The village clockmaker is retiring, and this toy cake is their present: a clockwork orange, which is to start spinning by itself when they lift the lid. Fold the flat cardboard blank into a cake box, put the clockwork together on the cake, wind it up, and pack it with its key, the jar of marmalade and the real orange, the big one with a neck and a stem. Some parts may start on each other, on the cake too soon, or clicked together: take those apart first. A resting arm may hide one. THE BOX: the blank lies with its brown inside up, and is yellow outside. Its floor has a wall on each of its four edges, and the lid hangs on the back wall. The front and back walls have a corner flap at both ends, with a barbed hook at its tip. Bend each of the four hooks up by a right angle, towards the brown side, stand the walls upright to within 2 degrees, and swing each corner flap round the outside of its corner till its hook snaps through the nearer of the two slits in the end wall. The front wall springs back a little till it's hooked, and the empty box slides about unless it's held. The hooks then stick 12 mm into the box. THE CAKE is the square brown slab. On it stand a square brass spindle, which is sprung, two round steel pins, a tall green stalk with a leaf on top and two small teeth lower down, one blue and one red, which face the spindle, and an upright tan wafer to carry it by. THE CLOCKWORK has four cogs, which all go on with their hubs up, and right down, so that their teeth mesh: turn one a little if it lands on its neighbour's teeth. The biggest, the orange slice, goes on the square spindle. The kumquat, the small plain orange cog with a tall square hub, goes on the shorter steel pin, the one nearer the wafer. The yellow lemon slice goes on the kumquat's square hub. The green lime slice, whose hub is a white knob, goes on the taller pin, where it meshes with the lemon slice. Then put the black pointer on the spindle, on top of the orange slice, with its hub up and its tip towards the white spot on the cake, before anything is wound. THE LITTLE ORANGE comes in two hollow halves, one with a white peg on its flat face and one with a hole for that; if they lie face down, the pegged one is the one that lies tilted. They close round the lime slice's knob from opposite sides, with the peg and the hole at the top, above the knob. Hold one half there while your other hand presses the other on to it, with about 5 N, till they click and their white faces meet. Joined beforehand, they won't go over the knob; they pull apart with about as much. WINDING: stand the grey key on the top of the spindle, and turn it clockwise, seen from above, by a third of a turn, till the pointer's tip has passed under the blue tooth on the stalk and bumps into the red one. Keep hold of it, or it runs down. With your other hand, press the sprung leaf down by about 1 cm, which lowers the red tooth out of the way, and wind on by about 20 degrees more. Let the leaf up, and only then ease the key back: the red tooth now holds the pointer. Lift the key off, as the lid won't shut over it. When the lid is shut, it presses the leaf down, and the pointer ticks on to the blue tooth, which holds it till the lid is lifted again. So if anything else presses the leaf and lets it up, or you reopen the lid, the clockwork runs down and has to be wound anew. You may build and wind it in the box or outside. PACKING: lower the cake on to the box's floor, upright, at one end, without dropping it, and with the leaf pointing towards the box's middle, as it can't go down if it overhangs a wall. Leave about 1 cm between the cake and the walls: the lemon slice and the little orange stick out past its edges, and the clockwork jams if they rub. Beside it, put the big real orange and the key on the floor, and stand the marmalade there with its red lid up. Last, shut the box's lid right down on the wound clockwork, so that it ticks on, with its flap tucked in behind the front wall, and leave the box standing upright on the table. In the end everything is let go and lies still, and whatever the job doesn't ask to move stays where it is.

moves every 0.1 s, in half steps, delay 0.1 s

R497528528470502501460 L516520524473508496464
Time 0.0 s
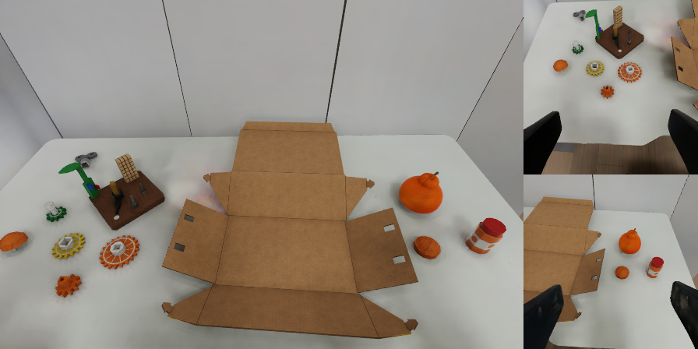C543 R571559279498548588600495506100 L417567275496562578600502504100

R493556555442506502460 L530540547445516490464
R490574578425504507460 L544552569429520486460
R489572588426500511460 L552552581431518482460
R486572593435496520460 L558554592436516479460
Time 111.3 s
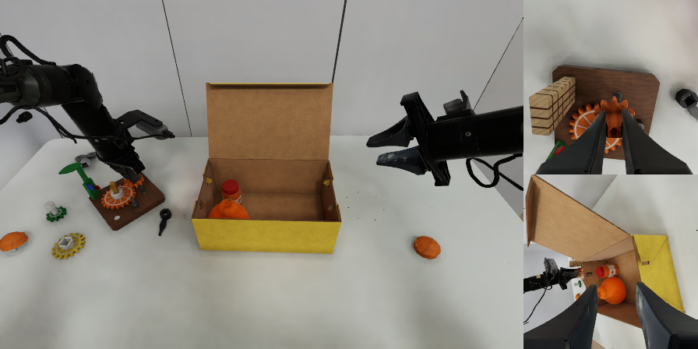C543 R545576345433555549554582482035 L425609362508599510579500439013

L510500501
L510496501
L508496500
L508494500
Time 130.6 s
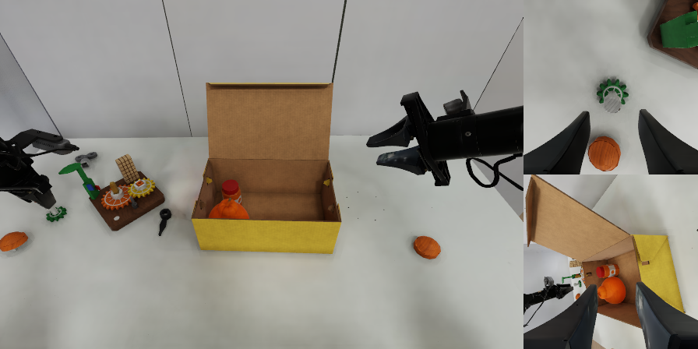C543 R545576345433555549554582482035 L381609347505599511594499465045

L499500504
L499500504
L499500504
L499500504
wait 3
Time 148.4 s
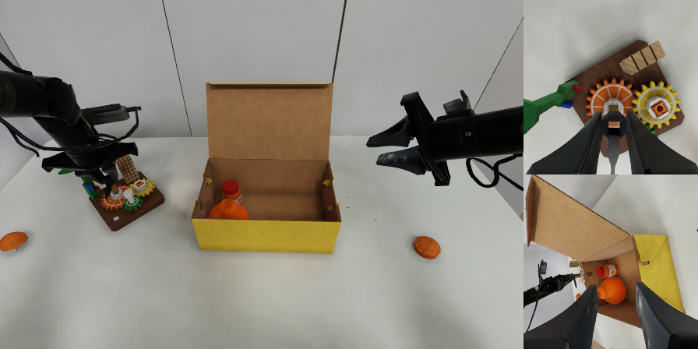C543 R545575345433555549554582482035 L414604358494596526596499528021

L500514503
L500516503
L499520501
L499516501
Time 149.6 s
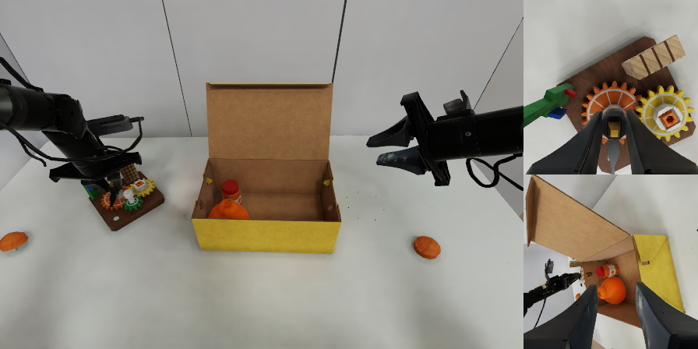C543 R545575345433555549554582482035 L414611359494596526596498529021

L499514496
L499516493494500503490
L499518490493500501490
L499518487493500501490
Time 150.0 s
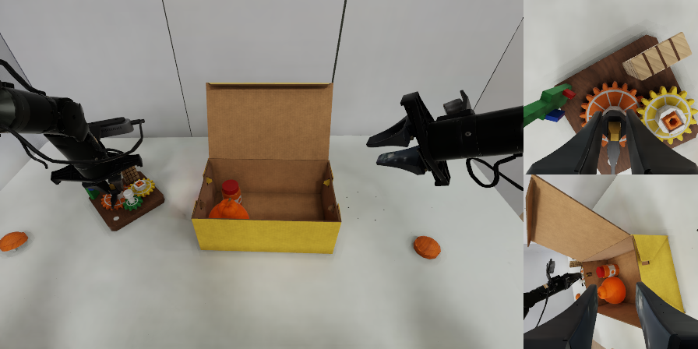C543 R545575345433555549554582482035 L414612359494596526595498530021

L499522484492500503490
L499526482490500501490
L500528480490498501490
L499532476487500501490
L499536473484500501490
L499538473484500501490
L500542469484500501490
L500500500500500500490
hold
L500504497
L500506497
L500504497497500500514
L500504497499500501514
L500504497499500501512
hold
L500482497
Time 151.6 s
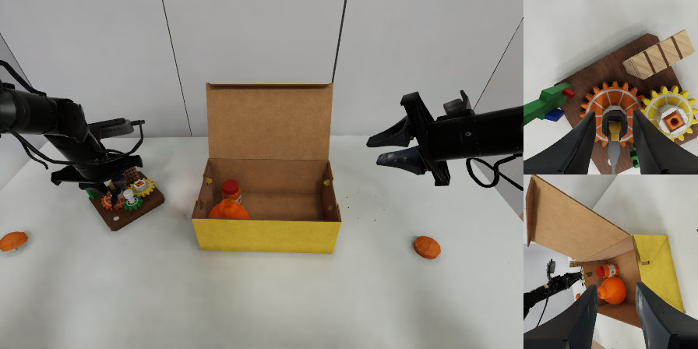C543 R545575345433555549554582482035 L414612358494596526595498530034

L500460497
L501442504501492501512
L501426516506484503512
L504414533513468504517
L506410542518454507512
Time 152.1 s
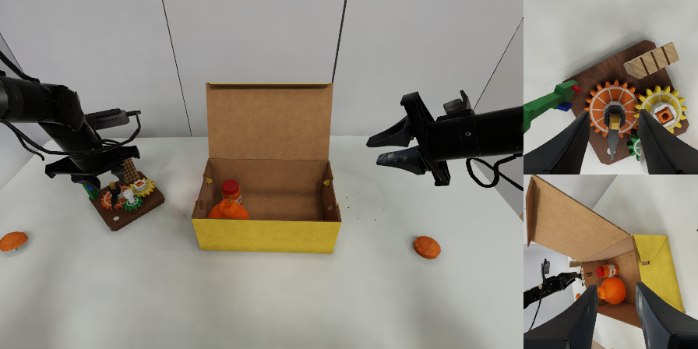C543 R545575345433555549554582482035 L414604360491596526593498537050

L507438555518444510506
L507466564516442510500
L506500557510448510500
L503522540504456507500
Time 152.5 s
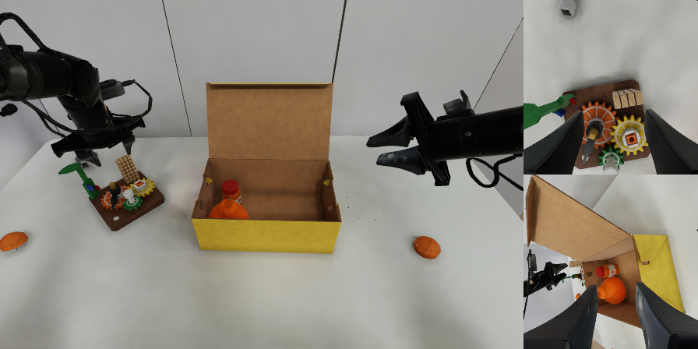C543 R545575345433555549554582482035 L415597371478592531578498562056

L500518520501472507500
L497506508501486504500
L499494504501496504500
L500488503
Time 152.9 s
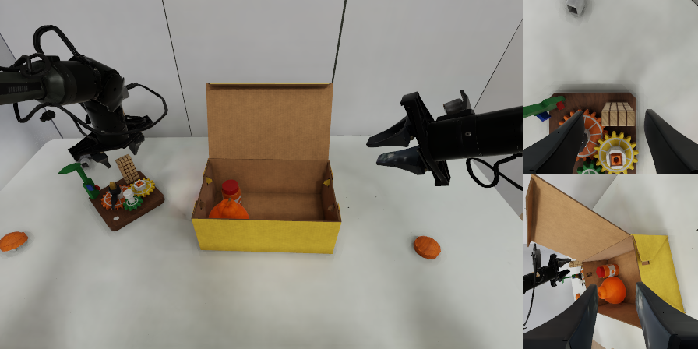C543 R545575345433555549554582482035 L415601373473592529571499571056

L500488503
L500490503
L501490501
L501490501
L501490501
L500490503
L501490501
L501490501
L501492501
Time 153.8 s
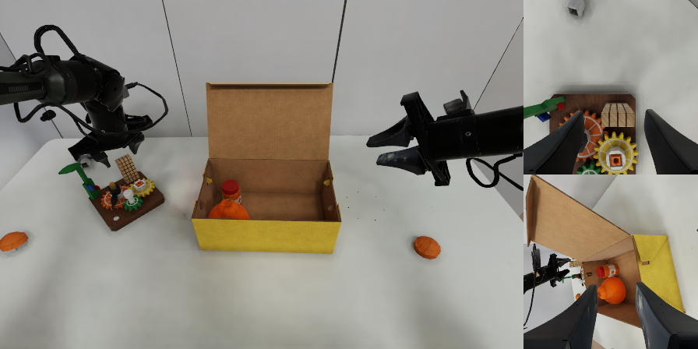C543 R545575345433555549554582482035 L415601373472591529571499571056

L500492500
L499492501
L499492501
L500492500
L500492503
L499492501
L499492501
L500494500
L500494500
L500494500
L500494500
L500492500
L501516501
L503538506
L503544506
L504542504
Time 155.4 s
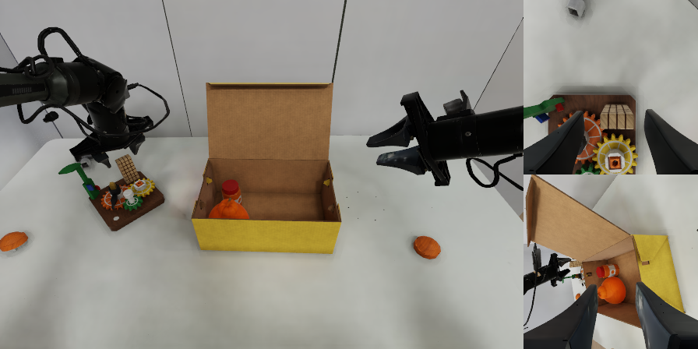C543 R545575345433555549554582482035 L415604373471591529570500571056

L504526501
L503512503
L503506503501502499460
L503504503500502500460
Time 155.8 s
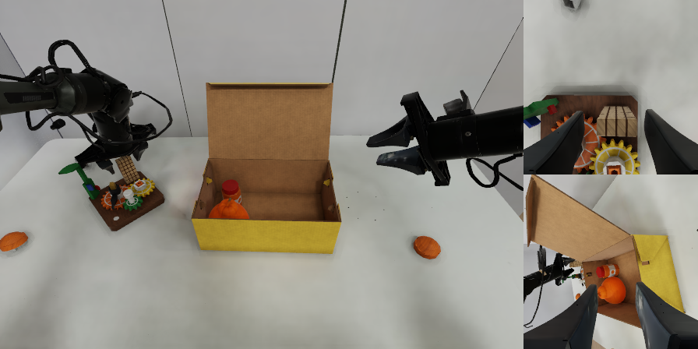C543 R545575345433555549554582482035 L415606373471591529570500571042

L503506503500500500460
L503506500500500500470
L501506501500500500469
L503506500500500500469
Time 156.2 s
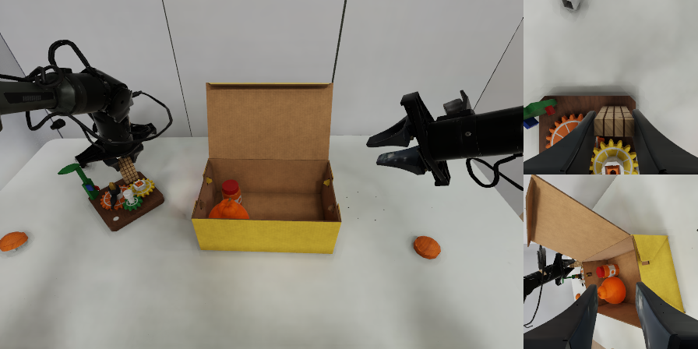C543 R545575345433555549554582482035 L416606374471591529570500571032

L503474497503502500490
L503442497506502500490
L515444467503508500490
L527450442503514500490
L539470415501520499490
L545486407501524499490
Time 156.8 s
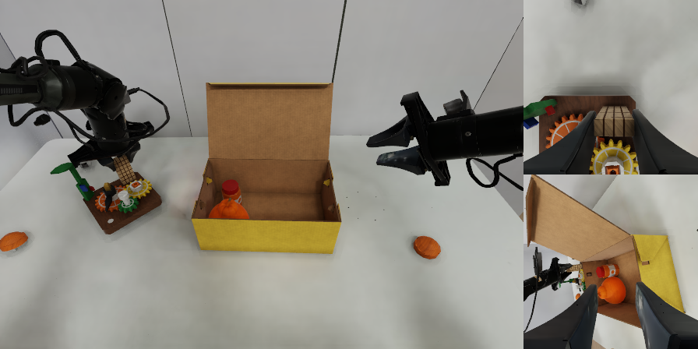C543 R545575345433555549554582482035 L419602364472592528573501568032

L548488407504526499490
L547486408504524499490
L548486409506524497490
L549486408506524497490
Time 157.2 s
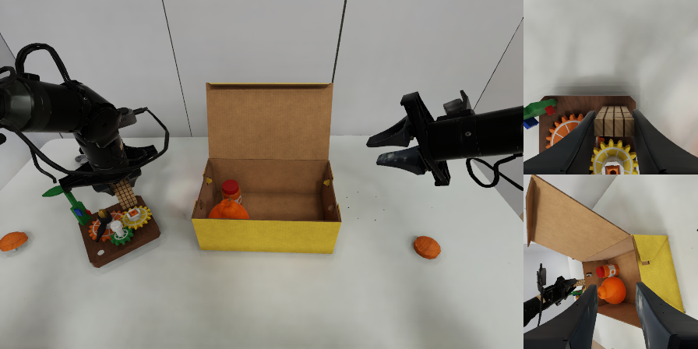C543 R545575345433555549554582482035 L426602346477593530581502558032

L555488408506524497490
L559490409506524497490
L568492415506524497490
L575492419506524497490
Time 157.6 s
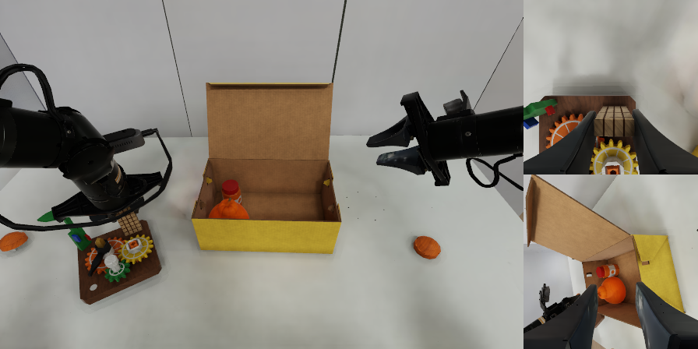C543 R545575345433555549554582482035 L435602329482593532588501547032

L586492428504524499490
L593492435506524497490
L600492447504522499490
L603492453503522497490
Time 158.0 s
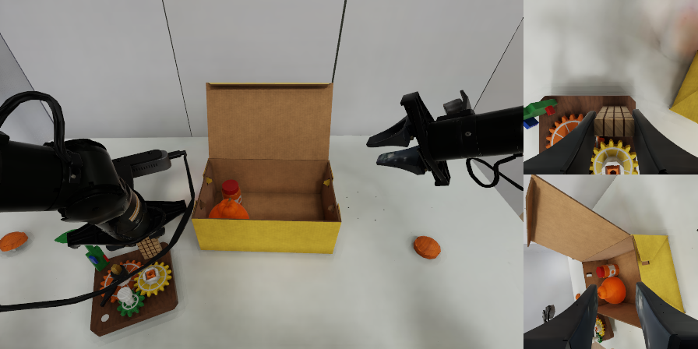C543 R545575345433555549554582482035 L448602319487593536594499535032

L605492466503520500490
L609492476503520500490
L613492488503520500490
L616490497504522499490
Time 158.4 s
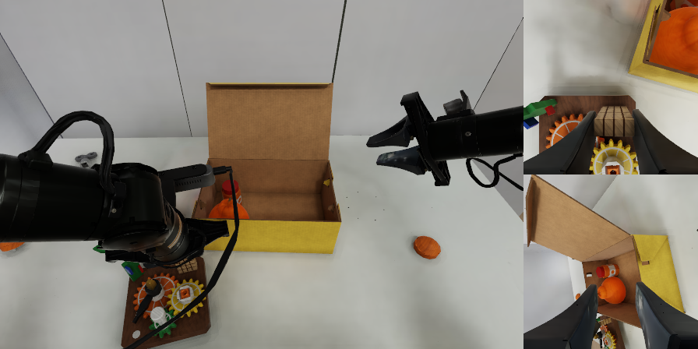C543 R545575345433555549554582482035 L469602313493592538598498522032

L616490503506522500490
L616488503504520501490
L616488503504520501490
L615488501504522501490
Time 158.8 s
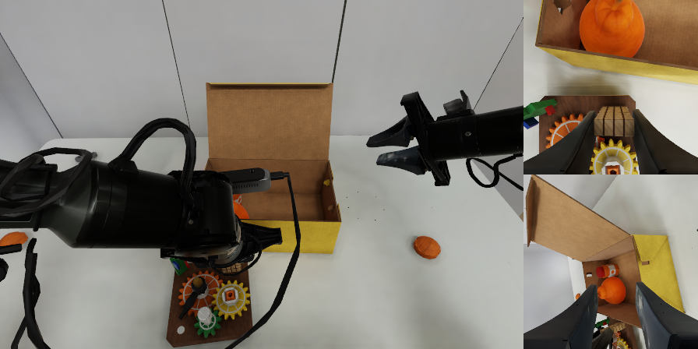C543 R545575345433555549554582482035 L486602313498591540599498511032

L602488500503520500490
L592488498503518500490
L571494500503514500490
L554498500501512501490
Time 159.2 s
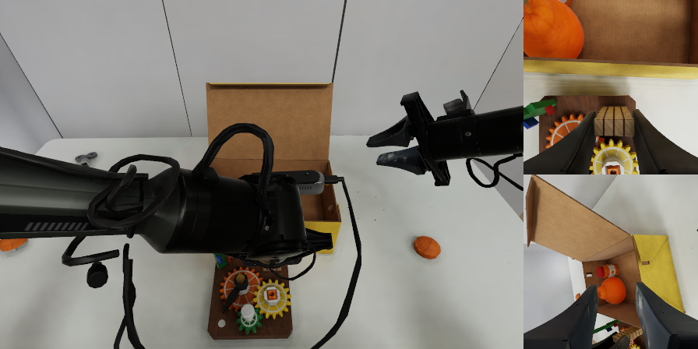C543 R545575345433555549554582482035 L504602313502591542600497500032

L530510501501506501490
L516520501
L504522499499502501490
L503518500
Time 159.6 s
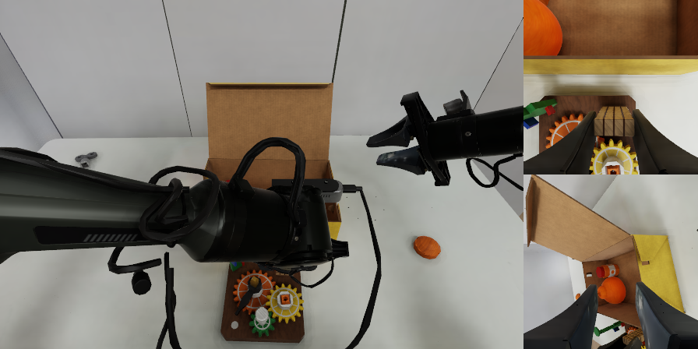C543 R545575345433555549554582482035 L507606313501591541600500498032

L503506500500502500514
L503504500500502500514
L503504500500502500513
L503504500
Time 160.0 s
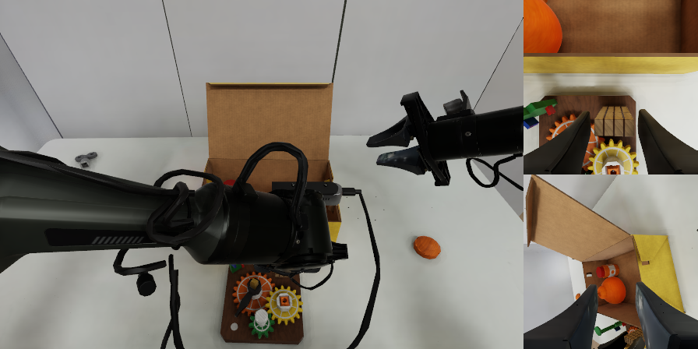C543 R545575345433555549554582482035 L507606313501591541600500498045

L503504500
L503504500
L503504500
hold
hold
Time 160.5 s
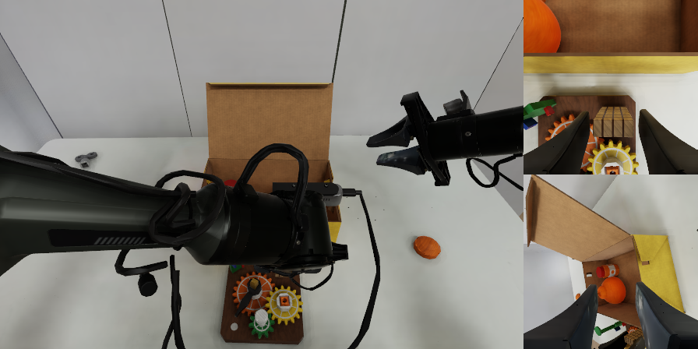C543 R545575345433555549554582482035 L507606313501591541600500498045

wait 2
L497476500
L497450500501500499500
L484424510503500494500
L472406520504498487500
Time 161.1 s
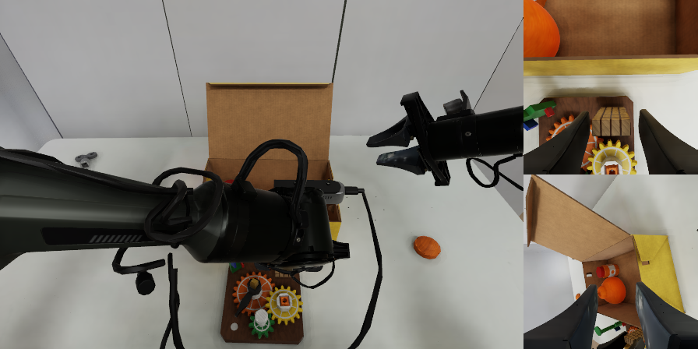C543 R545575345433555549554582482035 L507602313503591542600499496045

L436424547501492490500
L404450568499486496500
L380480581494480503500
L376494585493478504500
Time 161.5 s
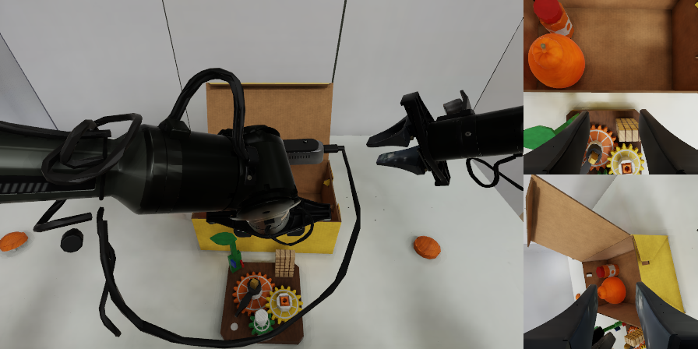C543 R545575345433555549554582482035 L496592323504590544600495501045

L379498585493478501500
L381498585494478500500
L384498582496478499500
L384496582499480499500
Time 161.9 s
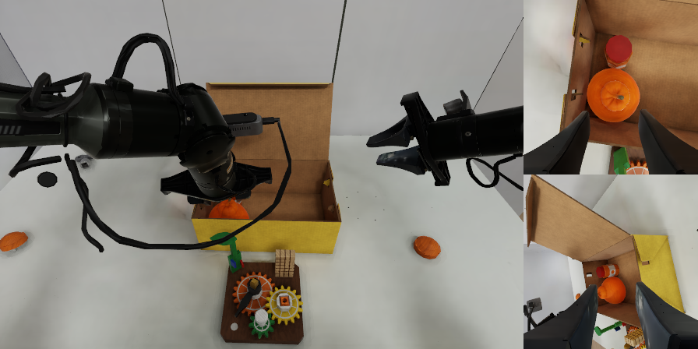C543 R545575345433555549554582482035 L475593337496592540599498514045

L384496582500480497500
L384498582500480497500
L383504581500480497500
L381510577500482497500
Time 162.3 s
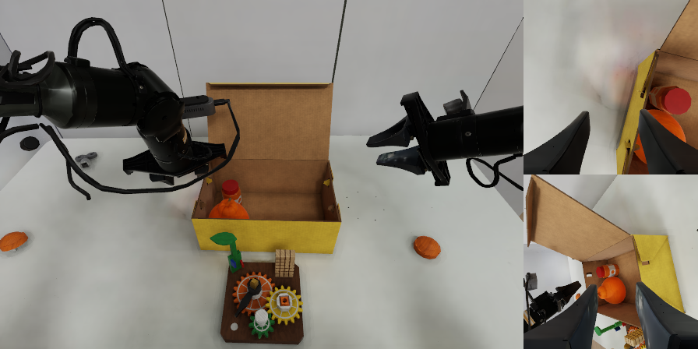C543 R545575345433555549554582482035 L455593350491592539597499525045

L380514575500482497500
L379514574501482499500
L377516570501484499500
L374518567501484499500
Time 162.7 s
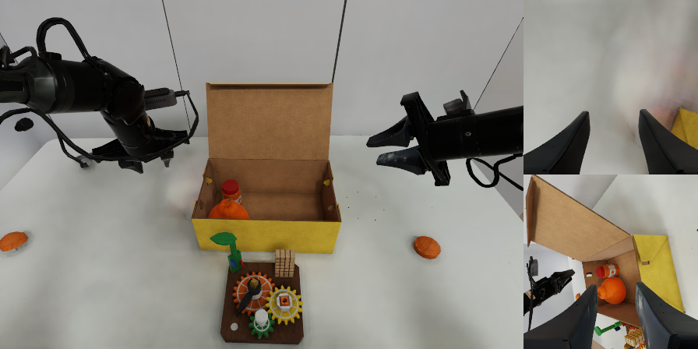C543 R545575345433555549554582482035 L435596362487592537594500534045

L374520564501486499500
L373522562503486500500
L373524560504488499500
L371524558506490500500
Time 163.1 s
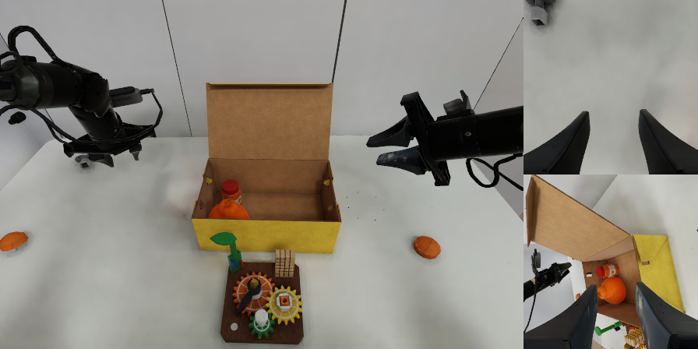C543 R545575345433555549554582482035 L414601372483592536591501541045

L371524558508492500500
L370522560510492501500
L376522557510492501500
L383520555511494503500
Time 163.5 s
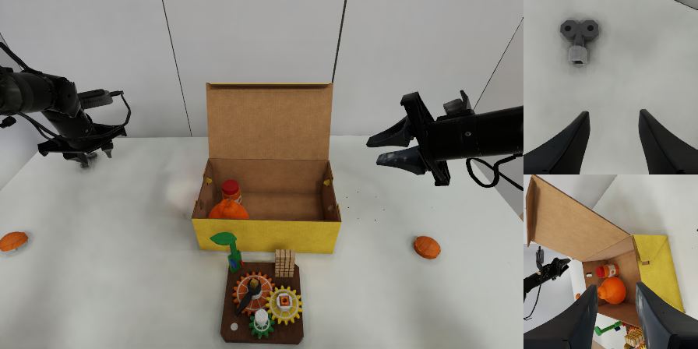C543 R545575345433555549554582482035 L393607381480590538589501545045

L415526545510496501500
L446534537508498500500
L473522521506498497500
L493508516
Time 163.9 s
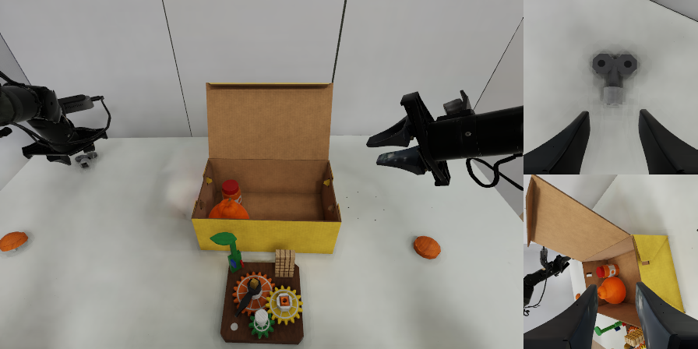C543 R545575345433555549554582482035 L381614386478589539588501547045

L499494510
L497486508
L497486508
L497488506
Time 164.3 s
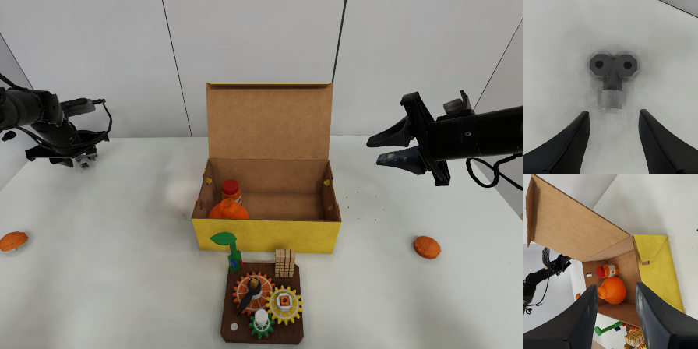C543 R545575345433555549554582482035 L381614386478589539589501546045

L497488506
L497490506
L497490506
L497490506
L497490506
L497490506
L500490506
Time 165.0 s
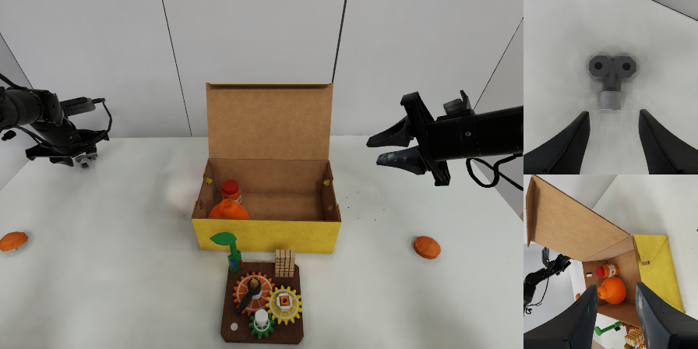C543 R545575345433555549554582482035 L381614387479589540589500547045

L500492503
L499494501
L499494501
L499494501
L499494501
L499494501
L499494501
L499494501
L497496500
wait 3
L490524507501504501500
L482550513500510503500
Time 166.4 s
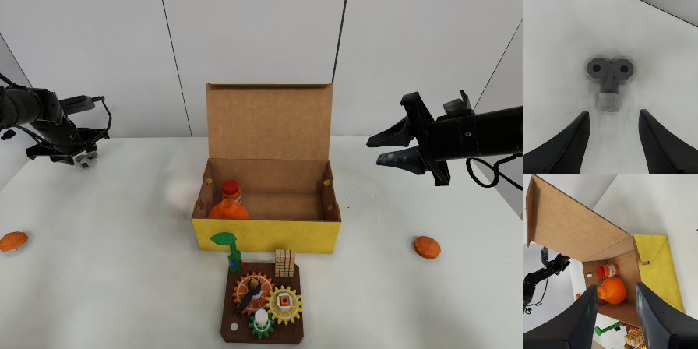C543 R545575345433555549554582482035 L381613388479589541589499546045

L480556514500508503500
L486554509
L493532504
L499512504
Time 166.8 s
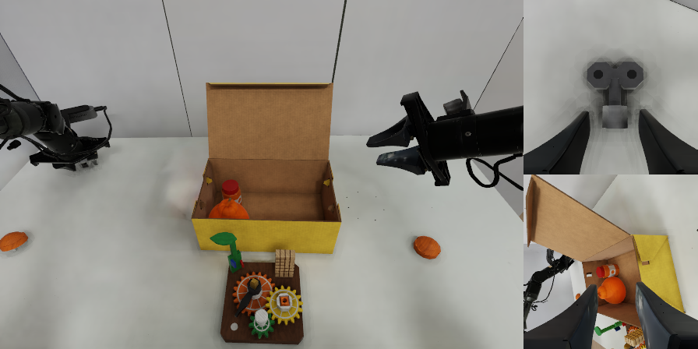C543 R545575345433555549554582482035 L379621389480589542590500543045

L500504503501500499460
L500504503501500499460
L500504500499500499470
L500506500499500499480
